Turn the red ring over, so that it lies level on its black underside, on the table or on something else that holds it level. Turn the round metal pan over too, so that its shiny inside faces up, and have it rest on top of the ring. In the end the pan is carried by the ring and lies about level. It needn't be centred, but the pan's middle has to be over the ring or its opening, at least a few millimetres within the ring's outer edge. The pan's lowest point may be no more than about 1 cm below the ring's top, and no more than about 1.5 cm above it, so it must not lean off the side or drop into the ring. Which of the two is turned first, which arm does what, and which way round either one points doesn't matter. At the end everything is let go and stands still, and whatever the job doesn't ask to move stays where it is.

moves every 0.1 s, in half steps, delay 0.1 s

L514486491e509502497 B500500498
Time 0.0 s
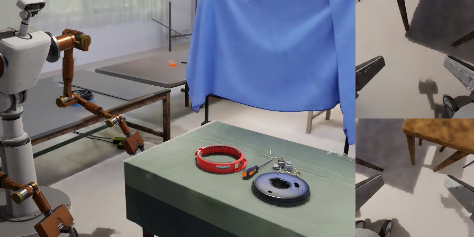C520 R388777611548586483464502407084e273701648 L446781833548586484467501406084e335697874 E500533

R498504505 L553444464497502492500e535508492
R498504505 L600386435497504484500e567514485
R499504503 L629334414495504480500e597518474
R499504503 L637290407494504477500e619514466
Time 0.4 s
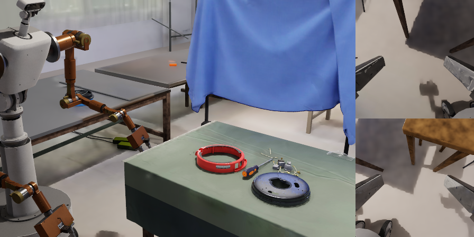C520 R388776611548586483464502407084e273701648 L460765824554583482466501406084e344699872 E500533

L626258406491504474500e633508461
L604240416490502472500e636498460
L576244433491502474500e636488458
L546268452491502476500e624480460
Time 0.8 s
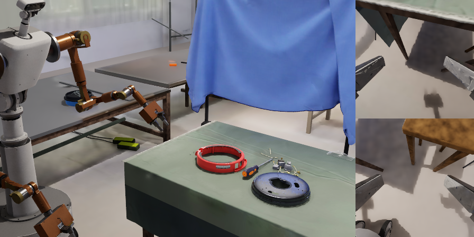C520 R388777611548586483464502407084e273701648 L484714807567570477466502406084e370700864 E500533

L525302468492500477500e605476467
L508352480495500485500e580478474
L502412489499500490500e550484484
L502464495e520494495
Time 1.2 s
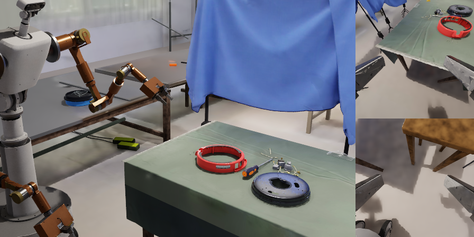C520 R388777611548586483463502407084e273701648 L488677801576559473466501406084e389696858 E500533

L501494497
hold
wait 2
R515488505502498499500e509502497
R552460522503494497500e531502485
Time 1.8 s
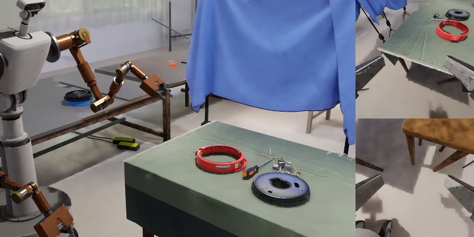C520 R388777611548586483464502407084e274701647 L488675800577558473466502406084e392696857 E500533

R596424542506488494500e559504470
R624388561508480493500e586502456
R635358572506474494500e606496447
R631336580504472494500e621486441
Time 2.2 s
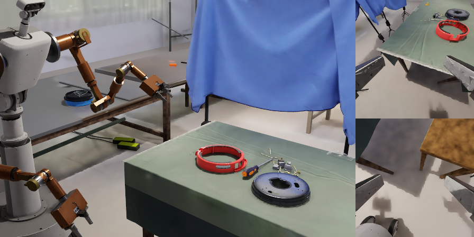C520 R408758622552585493475508404084e287701641 L488675799576559473466502406084e392696857 E500533

R610328581501472496500e627476439
R587330575495470498500e625464440
R559342562492472501500e619456442
R537362548490478502500e607452448
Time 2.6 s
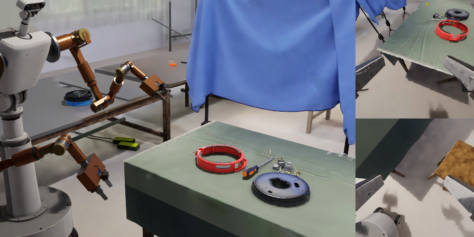C520 R428723639553584504496508400084e312695628 L488675799576559473466502406084e392696857 E500533

R520388533488482502500e589454457
R509418518489488504500e567460467
R503450508492494503500e540476481
R503480503e515490495
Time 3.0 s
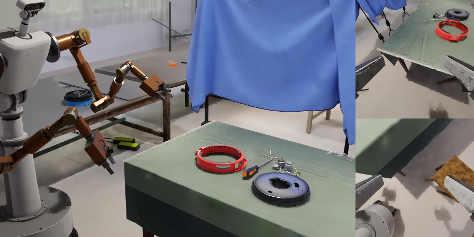C520 R432702646551586504508500400084e328687620 L488675799576559473466502406084e392696857 E500533

hold
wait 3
B503496504
B507493508
B510489511
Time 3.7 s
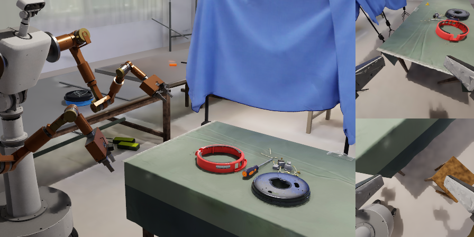C520 R432701646551586504509499400084e331686619 L488675800577559473466502406084e392696857 E500533

B512487513
B513486513
B513486513
B513485513
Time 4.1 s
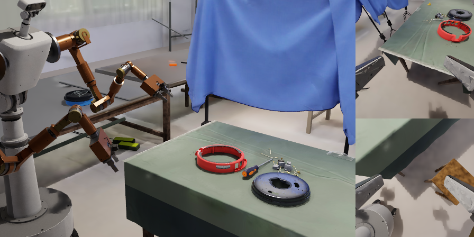C520 R437701646551586505511499401084e336686617 L489675801577559475468502405084e391696856 E500533

B513485514
B513485514
B513486514
B513486514
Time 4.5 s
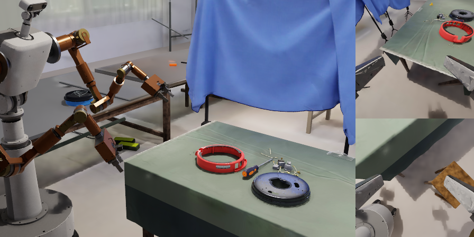C520 R442701646550586506513499401084e341686614 L490675801578559477470502405084e391696854 E500533

B513486514
B513486514
B513486514
B513486514
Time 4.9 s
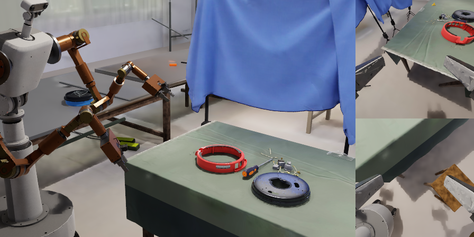C520 R447701645550586507516499401084e347686611 L491675802578559479473502404084e391696853 E500533

B513485514
B513485514
B513485514
B513485514
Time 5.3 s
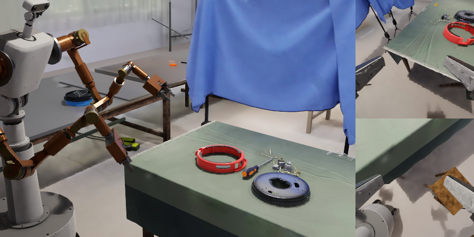C520 R452701645550586509519499402084e353686608 L492675803579559481475502403084e390696851 E500533

B513486513
B513486513
B513486514
B513486514
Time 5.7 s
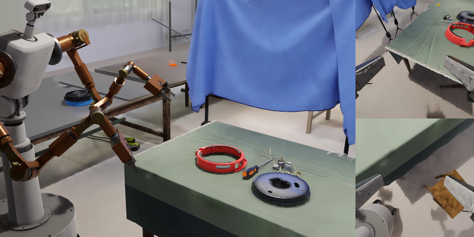C520 R457701645550586510521499402084e359686606 L493675804579559483478502403084e390696849 E500533

B513485514
B513485514
B513485514
B514485514
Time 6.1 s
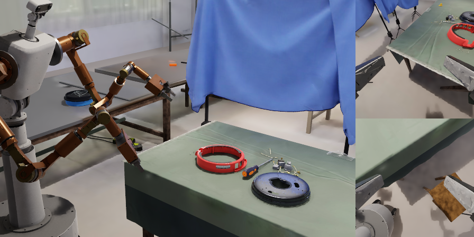C520 R462701645549586511524499403084e365686603 L494675805580559485480502402084e390696848 E500533

B513486514
B513486514
B513486513
B513486514
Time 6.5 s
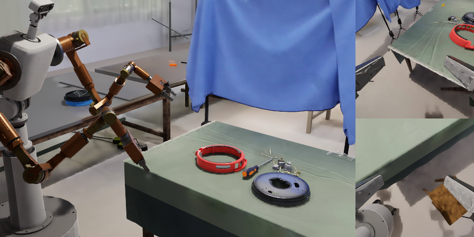C520 R467701646549586513526499403084e372686601 L495675806580559487483502401084e390696846 E500533

B513485514
B513485514
B513485514
B513485514
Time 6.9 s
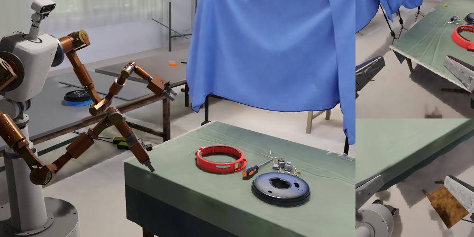C520 R472701646549586514529499404084e378686599 L496675807580559489485502401084e390696844 E500533

B513486514
B513486514
B513486513
B513485513
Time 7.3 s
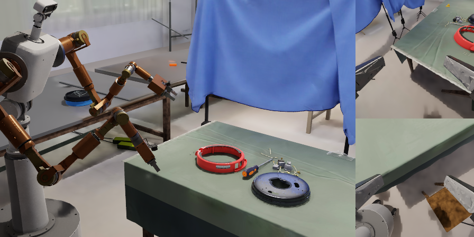C520 R477701647548586515531499405084e384686597 L497675809581559491488502401084e390696843 E500533

B513485514
B513485514
B513485514
B513486514
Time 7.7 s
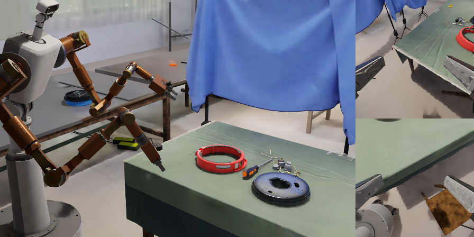C520 R482701647548586516534499406084e391686595 L498675809581559493491502400084e390696841 E500533

B513486514
B513486514
B513485514
B513485514
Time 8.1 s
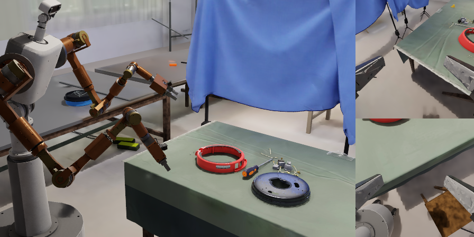C520 R487701648548586518536499407084e397686594 L499675811581559496493502400084e390696839 E500533

B513485513
B513485514
B513486514
B513486514
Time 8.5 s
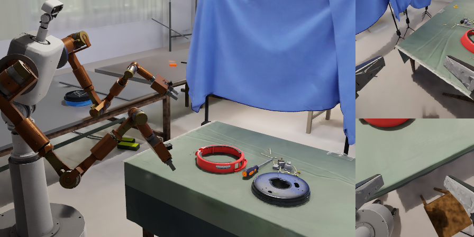C520 R492701649547586519538499408084e403686592 L500675812581559498496502400084e390696837 E500533

B513486514
B512485514
B512485514
B512485513
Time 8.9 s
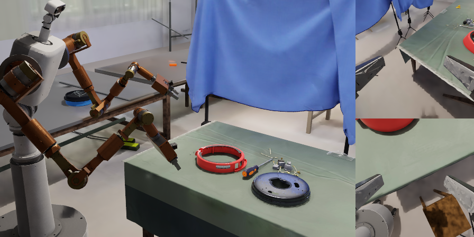C520 R498701650547586520541499409084e410686591 L500675813581559500498502400084e391696836 E500533

B513485513
B513486513
B513486514
B513486514
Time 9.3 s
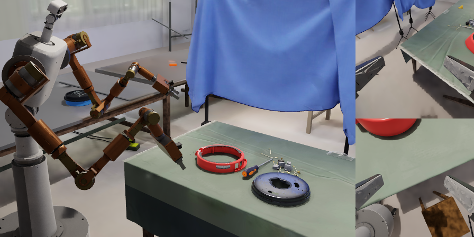C520 R502701651546586521543499410084e416686590 L501675814581559502501502400084e391696834 E500533

B513485514
B513485514
B513485514
B513485514
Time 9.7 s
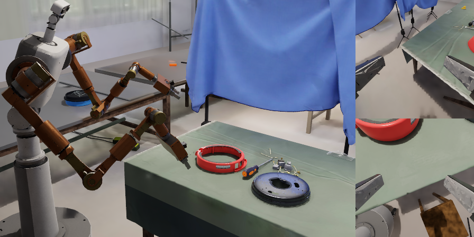C520 R507701652546586522545499411084e423686589 L502675815581559504503502400084e391696832 E500533

B513485514
B512485514
B512485514
B512486514
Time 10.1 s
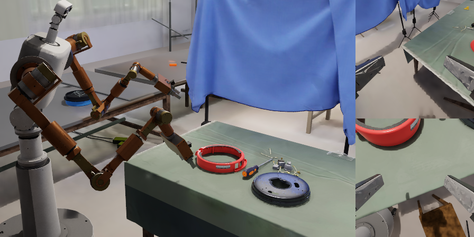C520 R512701654545586524548499412084e430686588 L503675816581559506506502400084e391696831 E500533

B513486514
B513486514
B513485513
B513485513
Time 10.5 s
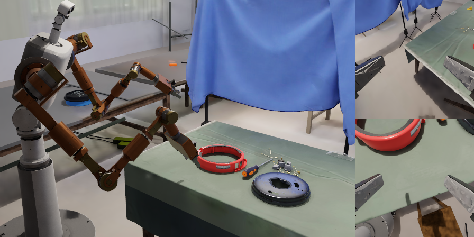C520 R517701655544586525550499413084e436686588 L503675818581559508509502400084e392696829 E500533

B513485514
B513485514
B512485514
B512485514
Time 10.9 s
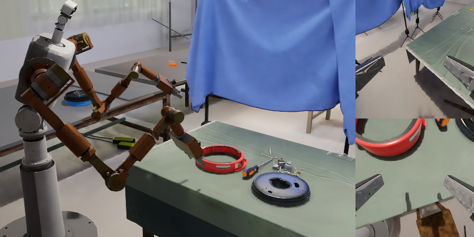C520 R522701657544586526552499415084e443686587 L504675819580559510511502401084e392696828 E500533

B512485514
B513486514
B513486514
B513486514
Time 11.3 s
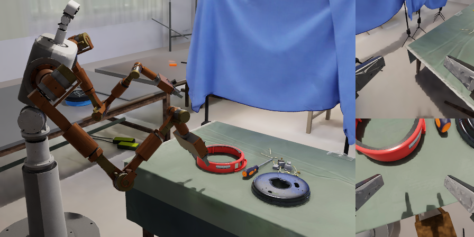C520 R527701659543586527554499416084e449686587 L505675820580559512514502401084e392696826 E500533

B512485514
B512485513
B512485513
B513485514
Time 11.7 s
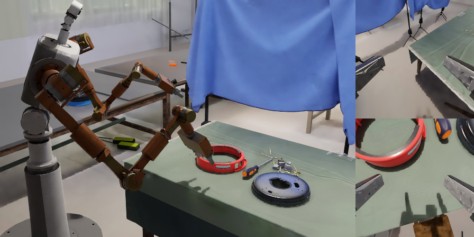C520 R532701661542586528556499417084e456686587 L505675821580559514516502401084e393696824 E500533

B513485514
B513485514
B513485514
B512486513
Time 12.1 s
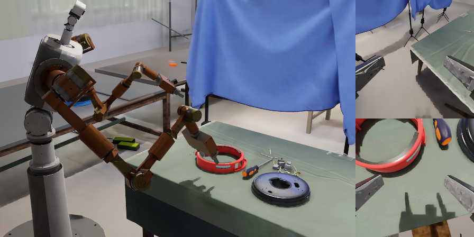C520 R536701663542586529559499419084e463686587 L506675823579559516519502402084e393696823 E500533

B512486514
B512486514
B512485514
B513485514
